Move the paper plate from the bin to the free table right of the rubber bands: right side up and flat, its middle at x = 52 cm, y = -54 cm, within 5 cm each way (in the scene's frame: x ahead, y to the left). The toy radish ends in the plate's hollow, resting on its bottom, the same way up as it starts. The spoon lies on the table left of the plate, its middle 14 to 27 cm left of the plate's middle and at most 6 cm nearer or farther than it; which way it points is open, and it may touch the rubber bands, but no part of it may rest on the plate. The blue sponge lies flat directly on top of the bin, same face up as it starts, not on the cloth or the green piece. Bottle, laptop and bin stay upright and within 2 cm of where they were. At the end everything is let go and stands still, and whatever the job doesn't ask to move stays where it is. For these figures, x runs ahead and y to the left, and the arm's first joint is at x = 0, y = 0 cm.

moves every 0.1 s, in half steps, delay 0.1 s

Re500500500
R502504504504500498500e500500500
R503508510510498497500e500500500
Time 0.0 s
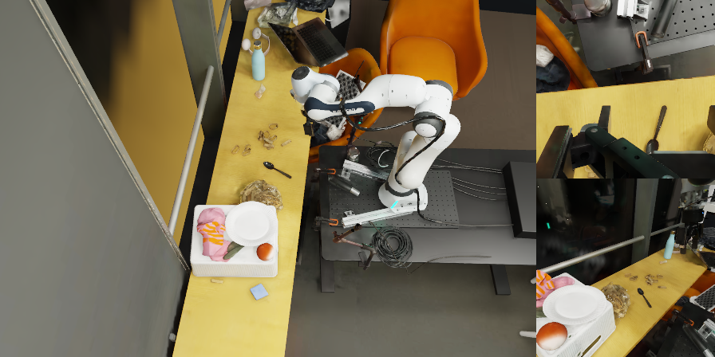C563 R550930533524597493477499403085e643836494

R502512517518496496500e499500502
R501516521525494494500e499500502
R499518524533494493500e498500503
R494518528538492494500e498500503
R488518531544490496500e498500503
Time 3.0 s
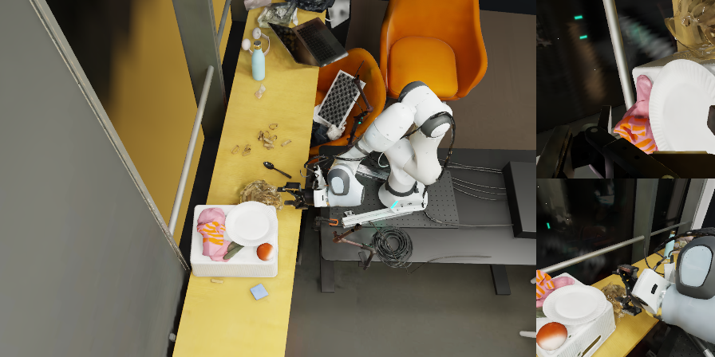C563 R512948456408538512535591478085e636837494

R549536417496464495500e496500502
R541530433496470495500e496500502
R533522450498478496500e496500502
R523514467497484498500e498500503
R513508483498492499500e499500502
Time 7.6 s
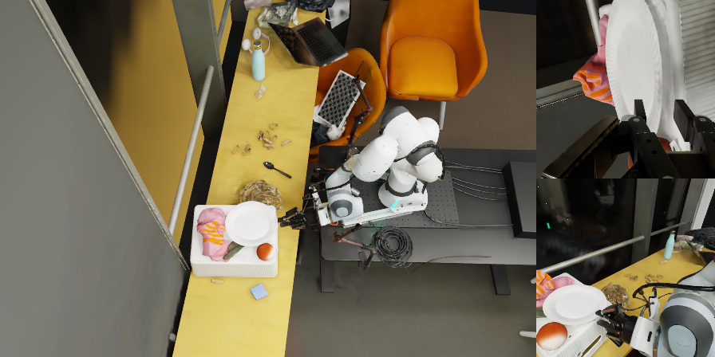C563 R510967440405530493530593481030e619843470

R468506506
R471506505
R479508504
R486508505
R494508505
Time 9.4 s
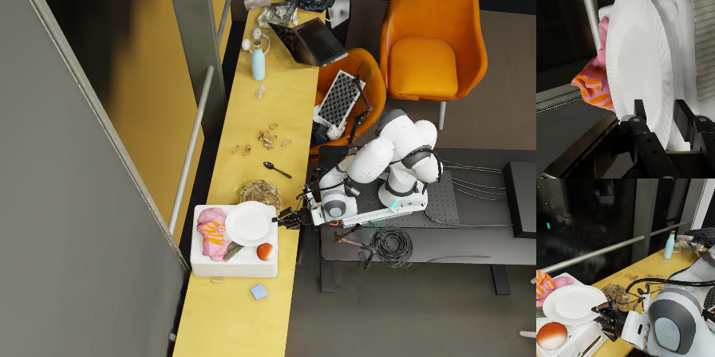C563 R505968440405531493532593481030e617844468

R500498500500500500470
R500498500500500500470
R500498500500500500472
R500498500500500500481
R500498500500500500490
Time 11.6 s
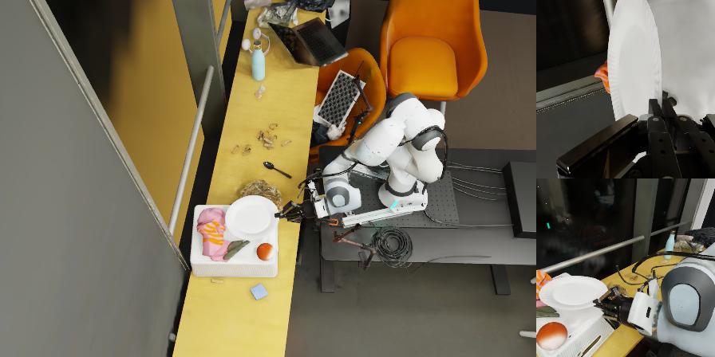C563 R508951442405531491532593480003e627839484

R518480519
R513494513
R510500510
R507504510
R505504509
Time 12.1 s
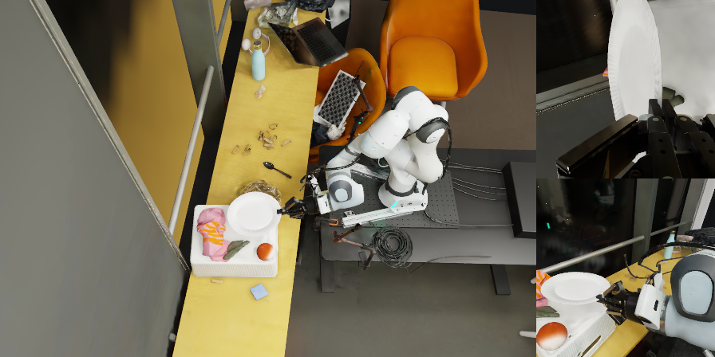C563 R509949444405531491532593480003e631838489

R505502509
R505502509
R505502509
R505502509
R505502509
R504502508
R504500505
R502498504
hold
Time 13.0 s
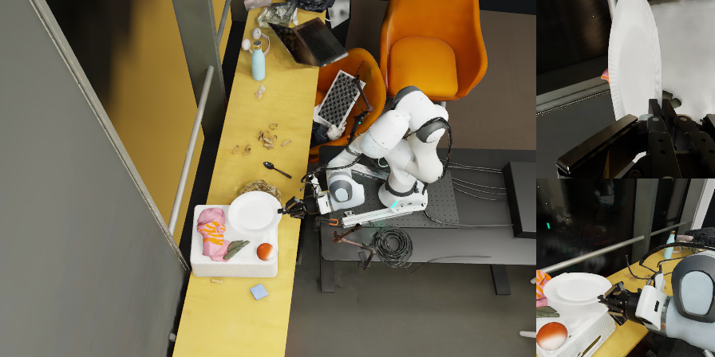C563 R510949444405532492533593481003e631838489

hold
hold
hold
hold
hold
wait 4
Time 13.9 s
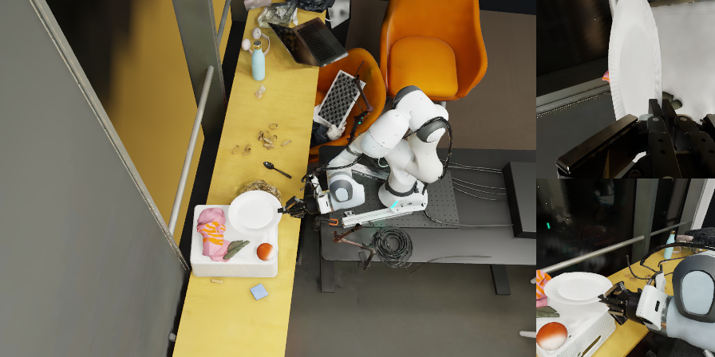C563 R510949445405531493532593481003e631837489

hold
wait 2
R500500510500504500497
R501500521
R502498552501514498497
R503498578501520496497
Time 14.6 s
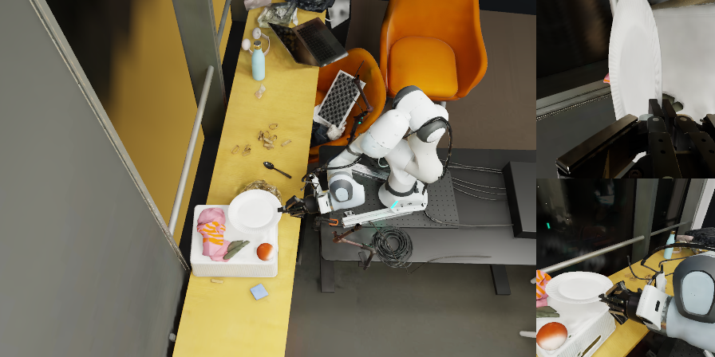C563 R510949447405531496531593480003e632837491

R505494618501530496497
R509492646500536493497
R512490671500540493497
R515490681500542493497
R517492685500544493497
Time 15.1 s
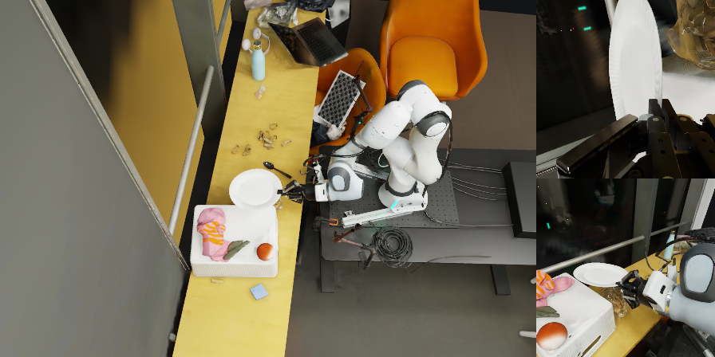C563 R510949474408535518530592475003e636837497

R518496683500544493497
R518504680502544491497
R516510679502544491497
R514516678502546491497
R513520677502546491497
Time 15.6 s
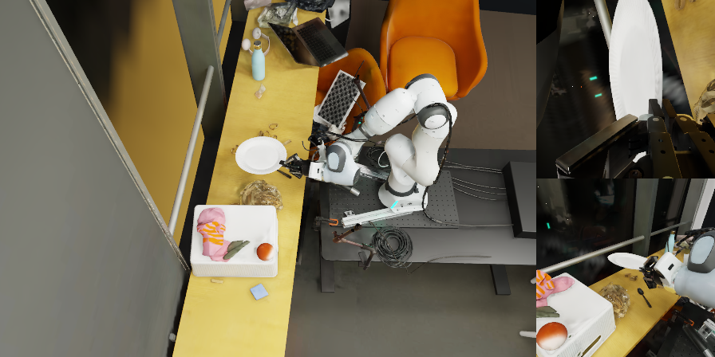C563 R514950509419539545525591467003e640838503

R510526677502546491497
R503534679503546492497
R500544680505548491497
R498550680505548491497
R496558676505548491497
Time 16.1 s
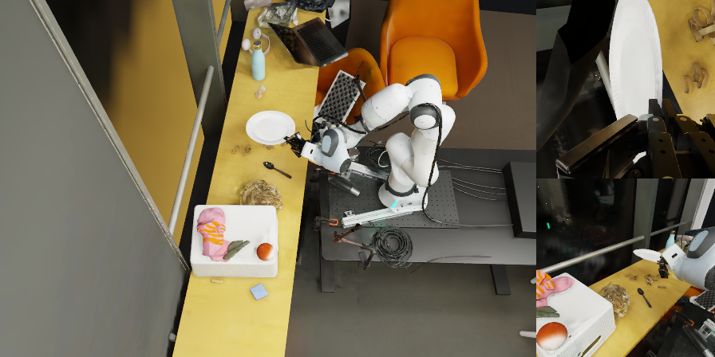C563 R520954539437542566520590461003e636838502

R494566675505548491497
R492574674503548492497
R490580674503546492497
R488582675505546494497
R487584677505544494497
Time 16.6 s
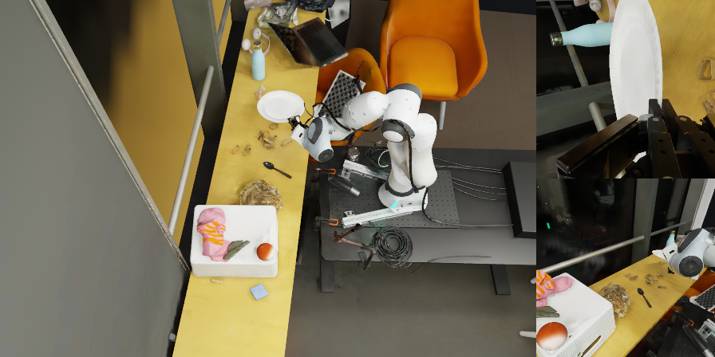C563 R526965574468544584512590457003e611845493

R484594665505544494497
R480604651505542494497
R472620618504528495497
R468630591505514496497
R466634560
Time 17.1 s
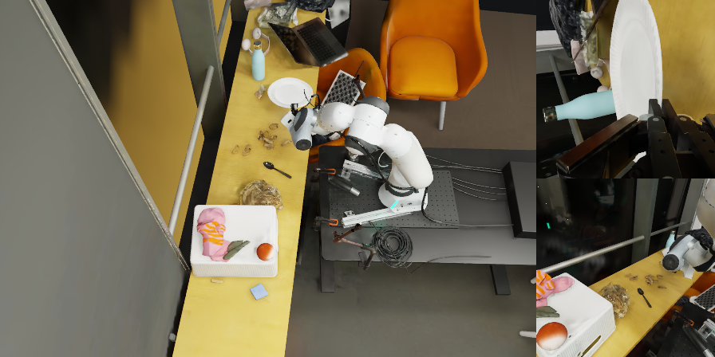C563 R529981599494544590504590457003e586862491

R467630540
R464612523
R463594512501496506497
R464572508501496506497
R467560507498496506497
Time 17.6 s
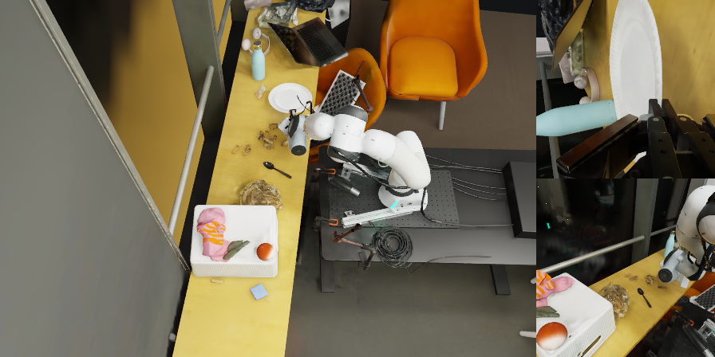C563 R529999603496542591505591458003e574878493

R471546508498496506497
R474540508498496506497
R474530508498496506497
R475522506498496506497
R475516503498496506497
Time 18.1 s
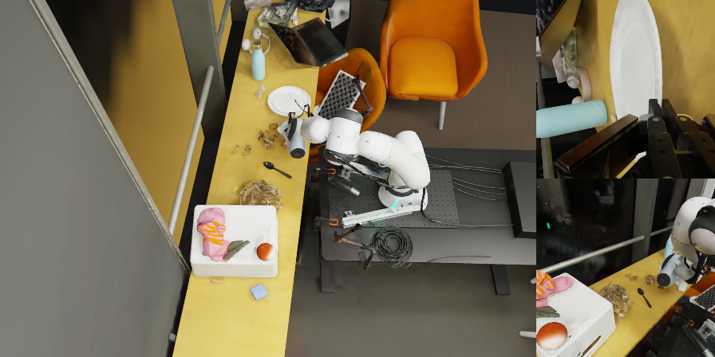C563 R528999604496542591505591458003e572883494

R475514503498496506497
R476514502499496504497
R478514503499496504497
R478514503
R478512503
R478512503499496504497
R478512503499496504497
R478512503499496504497
R478512503499496504497
R478512503499496504497
R480512503
R488510503
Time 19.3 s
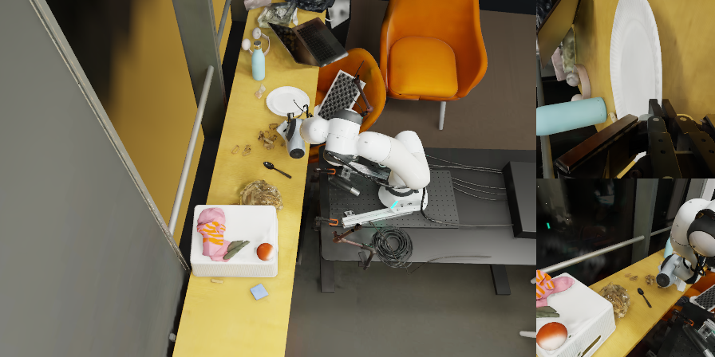C563 R526999604494542590504591458003e571884494

R493506502
hold
hold
hold
R500498500497500500527
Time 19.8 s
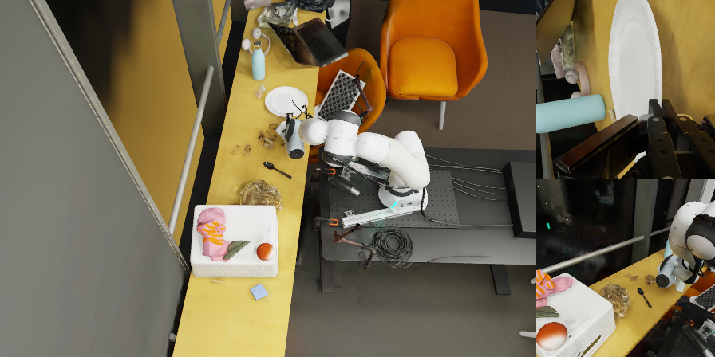C563 R525999604493542590504591458003e570886494

R500498500497500500527
R500498500499500502526
R502494501500500500517
R503494500500500500508
R503494500
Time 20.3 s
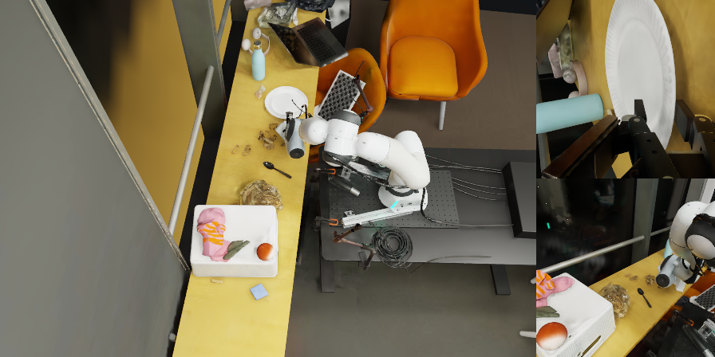C563 R525999604493543590504590457030e570886494

R503494500
R503494500
R502494501
R502494501
R502494501
R503494500
R502494494498500499500
R503496490496500499500
R503498482491500498500
R504498475488500499500
R507492462484502498500
R511486453480502497500
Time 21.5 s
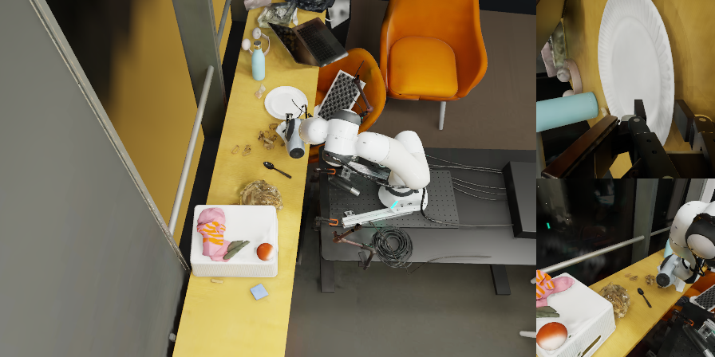C563 R524999602492547588503588453030e571884495

R515466441474502495500
R517446435469502494500
R519426439466502494500
R522412446465502493500
R526418457469504494500
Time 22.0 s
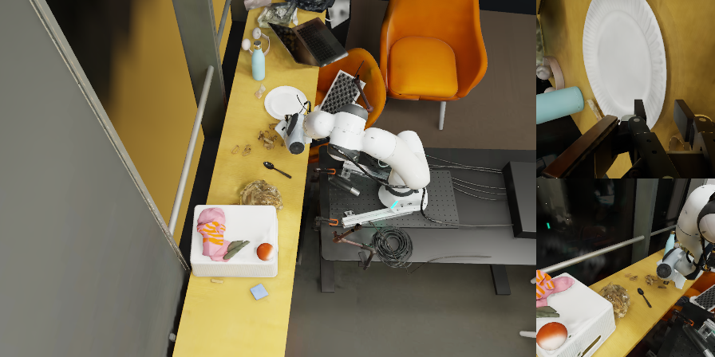C563 R523999594492561579505580440030e577874496

R528430464474502495500
R527452468479502494500
R526472470485502493500
R521488473489502494500
R517498475494500495500
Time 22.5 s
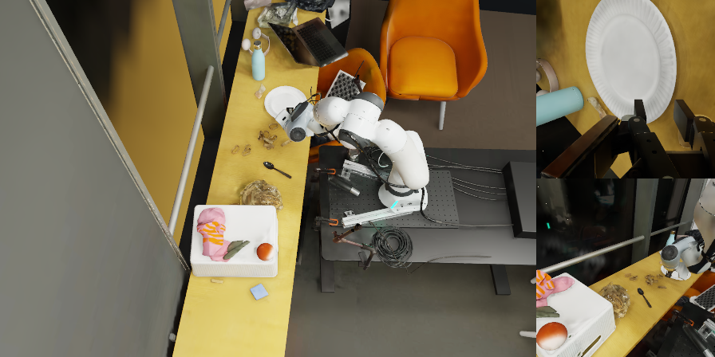C563 R525992591493569572504573431030e586863499

R515502481495500496500
R513502483495500496500
R512500484
R511498486
R513498487
R513498487
R513498487
R511498489
R511498489
R510498487
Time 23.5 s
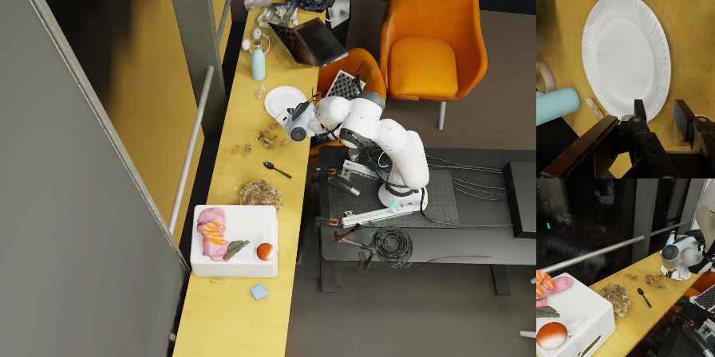C563 R525993590494570572505572431030e587862499

R509498489
R507498490
R507498490
R507498490
R507498490
R507498490
R508498493
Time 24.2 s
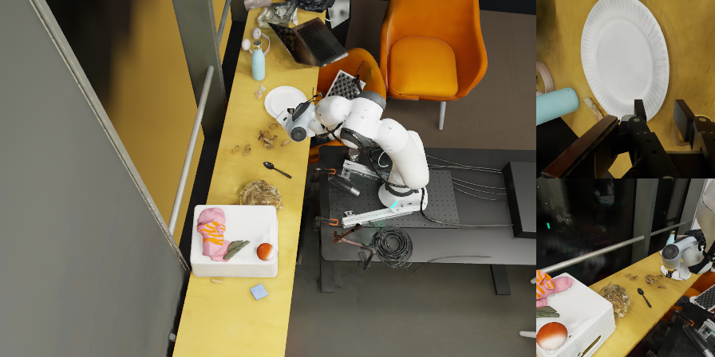C563 R526993590494570571505571430030e587861499

R506498495
R506498499
hold
hold
hold
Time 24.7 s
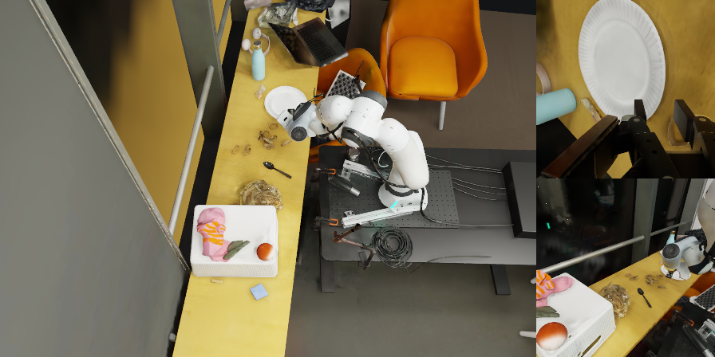C563 R526992589494571570506570429030e588860499

hold
Re498502499
R498498499501504498500e498500496
R497496498500506500500e499500494
R494492495500508500500e500500490
R492488491500510503500e501498486
R490484487500514503500e500496480
R486482482499516502500e500496474
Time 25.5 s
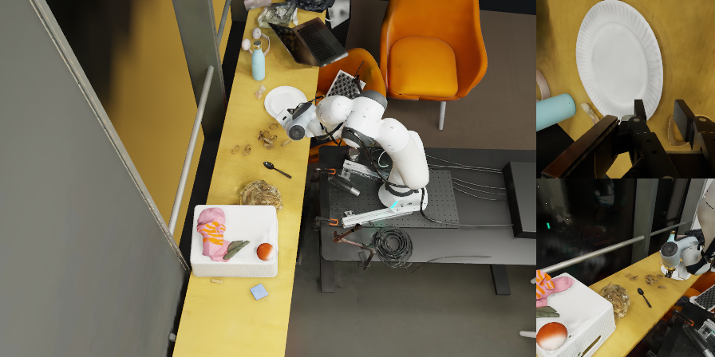C563 R526992588497573569501569427030e588860499

R486482476498518503500e500496470
R486482472496520502500e500496467
R490482470495522504500e501496466
R494480465492524504500e502494464
R495482461489524504500e504494462
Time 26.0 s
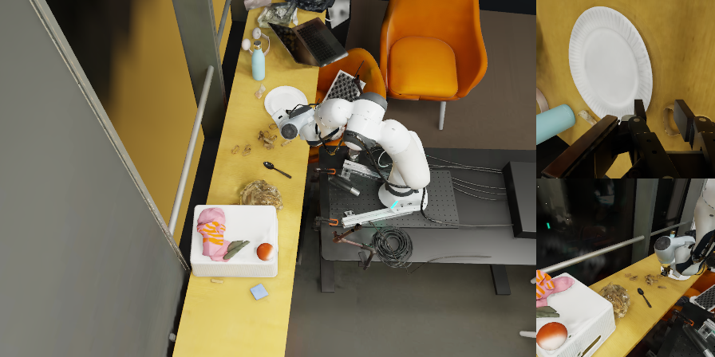C563 R523990582504577564489564424030e588859495

R495484454486526505500e505492461
R495486448484526505500e505492461
R495488441482524504500e506492459
R494488435479524504500e508492461
R494490430478522506500e509492459
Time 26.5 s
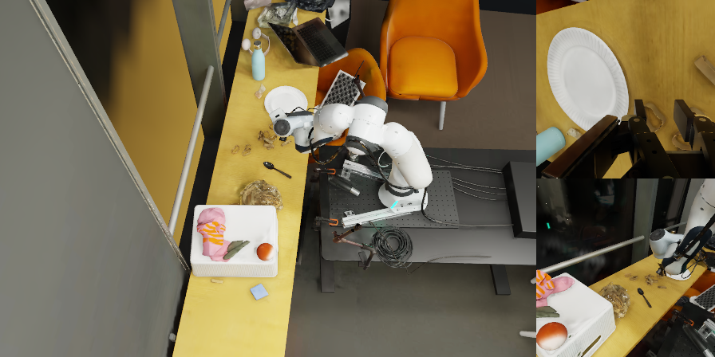C563 R522990572512585551474552419030e589858490

R492492425474522508500e509492462
R491492423474520508500e511492463
R488494420473520509500e512492464
R485492418473518509500e511492466
R482492418473516512500e511492466
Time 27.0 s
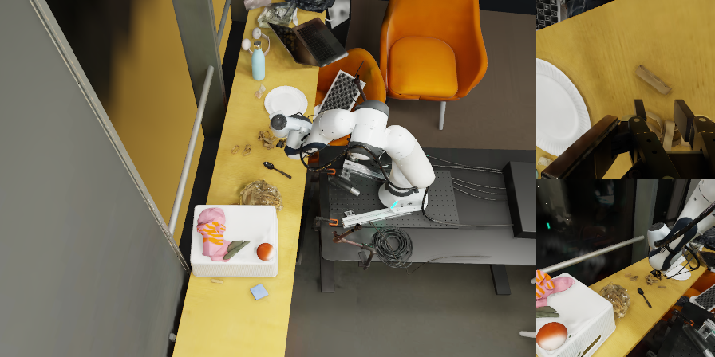C563 R520991556512594531460533415030e591857485

R481492420473514512500e512492469
R479490423475512513500e512494469
R478488427476512512500e511494473
R479488433479510511500e510494475
R478486440481510511500e510496477
